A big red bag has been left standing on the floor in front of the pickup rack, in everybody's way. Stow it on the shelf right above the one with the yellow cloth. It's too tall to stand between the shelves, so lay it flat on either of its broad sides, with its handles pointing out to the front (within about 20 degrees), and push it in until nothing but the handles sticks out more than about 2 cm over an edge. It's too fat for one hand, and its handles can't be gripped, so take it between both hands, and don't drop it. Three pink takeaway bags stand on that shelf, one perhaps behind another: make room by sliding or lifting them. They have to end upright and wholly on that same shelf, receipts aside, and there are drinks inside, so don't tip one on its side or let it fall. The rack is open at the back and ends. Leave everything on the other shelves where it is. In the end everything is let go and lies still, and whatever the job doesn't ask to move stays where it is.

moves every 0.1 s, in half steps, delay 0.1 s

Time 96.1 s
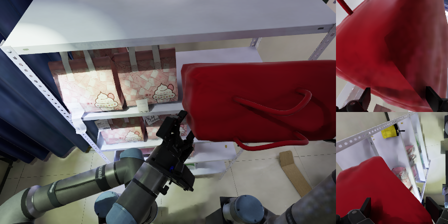C557 R598611314463576553471545415088 L513615322556491582537592485088

R496504512513498500500 L508512513510498503500
R496504512511498498500 L509512512509498502500
R497504510510498500500 L509512512509500502500
R496504509508498499500 L508510509506500502500
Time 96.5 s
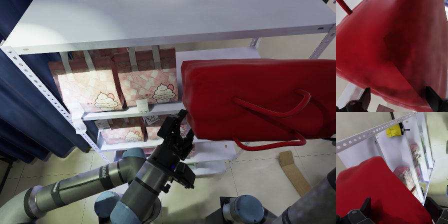C557 R598612316463574556471549417088 L513616323555487583537592490088

R495504506507498500500 L507510508506500502500
R495504506507498500500 L508510506
R495502504507498500500 L508510506506500502500
R495502504507498500500 L508510506
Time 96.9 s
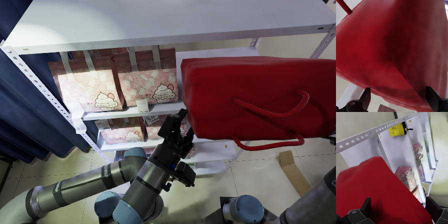C557 R598612317463573558472551419088 L513616325554485583537593492088

R495502504506498499500 L508510506
R495502504 L509510504
R495502504504500501500 L509510504503500502500
R495502504504500501500 L508510503
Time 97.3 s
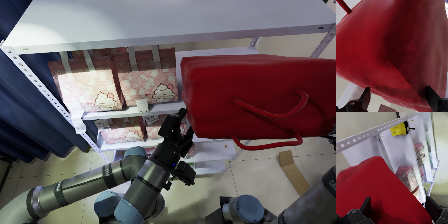C557 R598613318463572559472552419088 L513617325554484583537593494088

R495502504 L509510504504500501500
R495502504506498502500 L508510503
R495502504507498500500 L508510506504500501500
R495502504507498500500 L508510503
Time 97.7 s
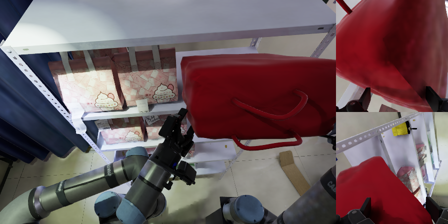C557 R598613319463571560472553420088 L513617326553483583537593496088

R496502502 L508510503
R494502501 L508508503
R496500499 L507508500
R494500498 L507506500
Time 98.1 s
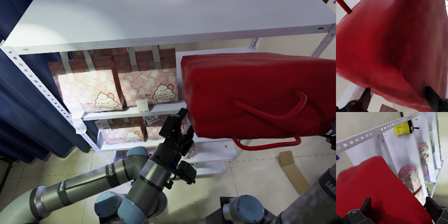C557 R598614320463570562472555421088 L513618327553482583537593497088

R495498496 L507506498
R495498496 L507506498
R495498496 L507506498
R495498496 L507506498
R495498496 L507506498
R495506506506498499500 L508512506506500502500
R495512516510498500500 L511518516510500503500
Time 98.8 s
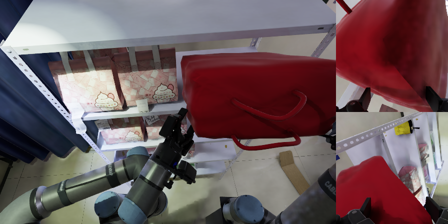C557 R598614320463569562473555421088 L513618327553481583537593497088

R496516522513498500500 L510522520513498502500
R497520528514498501500 L511526526513498502500
R498524529517498500500 L511528528516498502500
R497524530517496500500 L511530528515498504500
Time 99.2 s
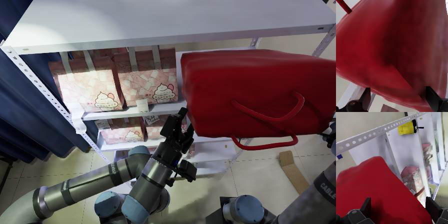C557 R599616323463567564473559424088 L514620329552477582537593502088

R499526532517496500500 L513532530516496502500
R499528532517496500500 L513534530513496502500
R499530532517496500500 L513534530513496502500
R497522523514498501500 L510528523510498503500
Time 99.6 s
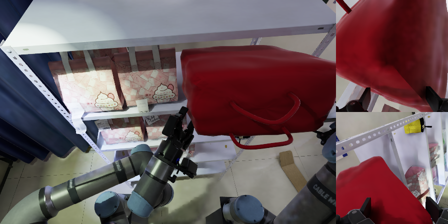C557 R599619327462562568474564427088 L514623333550472582537592508088

R497524523513498502500 L510528523510498503500
R496524525513498502500 L510530523510498503500
R498526526514496501500 L511532526513498502500
R497522523512496501500 L510528523510498503500
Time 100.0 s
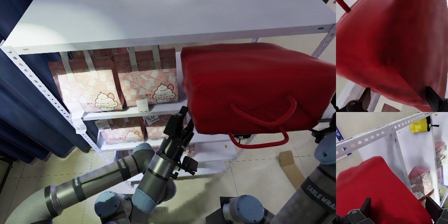C557 R600623331461558572474568431088 L514626336549468581537592514088

R497524523513496502500 L510530523510498503500
R497526523513496502500 L512530524510498503500
R498528526514496501500 L511532526510498503500
R497526523513498502500 L513530522510498503500
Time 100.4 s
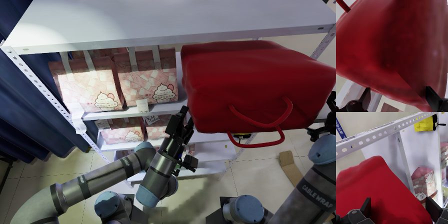C557 R600627334460554574474571434088 L515629340547464581537591519088

R499526524514498501500 L513532522510498503500
R499528524513498502500 L512532524510498503500
R498530526514496501500 L512534524510498503500
R497528523513496502500 L512532524510500503500
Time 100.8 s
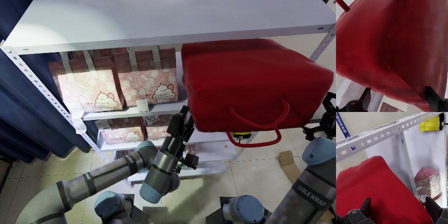C557 R601630337460550577474574438088 L516632343546461580536590524088

R499530524513496502500 L512534524510500503500
R499530524513496502500 L512534524510500503500
R499532524513498502500 L512536524510498503500
R499532524513498502500 L513536522510498503500
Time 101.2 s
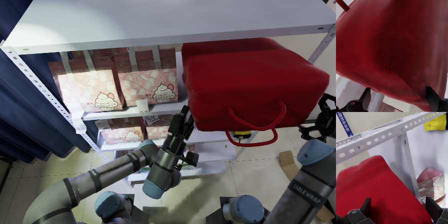C557 R602634341459546579474577441088 L516635346546457578536589528088

R499534524513498500500 L513536522510498503500
R499534524513498500500 L513536522510498503500
R499534524513496500500 L513536522512498504500
R499534524513496502500 L513536522510498503500
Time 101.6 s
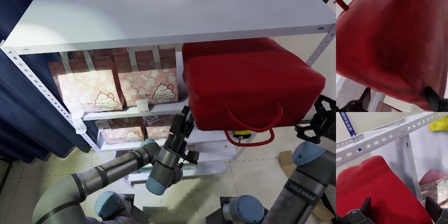C557 R603638344459543580474579445088 L517639348544454577535588532088

R499534524513496502500 L513538522510500503500
R499536524513496502500 L513540522510500503500
R500536523513496502500 L513540522510500503500
R500536523513498502500 L513540522510500503500
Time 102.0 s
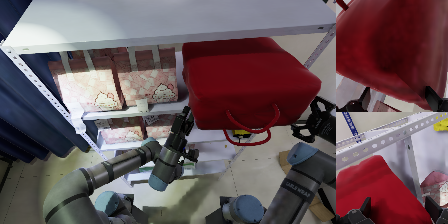C557 R603643347458538582474582448088 L517643351544451575534587536088

R500536523512498501500 L514540521509500504500
R500538523512498501500 L514540521509498504500
R500538523512498501500 L514540521509498504500
R500538520512496501500 L514540521509498504500
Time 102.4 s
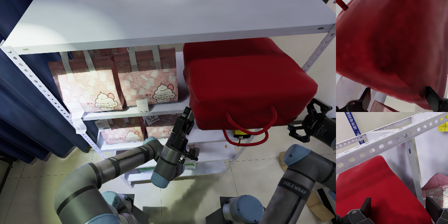C557 R604649351457534584473584453088 L518647355543448574533585541088

R500538520512496501500 L514540521508500503500
R498536519512496501500 L514540518508500503500
R500534517509496502500 L514538518508500503500
R498530516509498502500 L514536515506500502500
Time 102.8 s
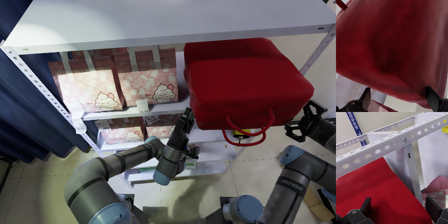C557 R605653353457530585473586456088 L519652357543445572532584544088

R498528513509498502500 L512532514506500502500
R497524510507498500500 L512528511506502502500
R497522510507498500500 L512526511
R496520509507498500500 L511524508506502502500
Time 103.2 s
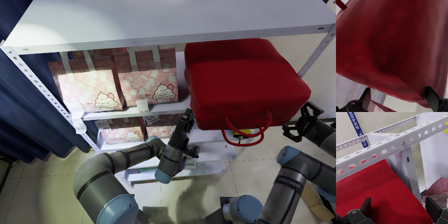C557 R606657355457528586473587458088 L520655359542444571532583546088

R497518508504496501500 L511522508
R495516506504496501500 L511520506
R495516506 L511518506
R496514505504498501500 L509516504
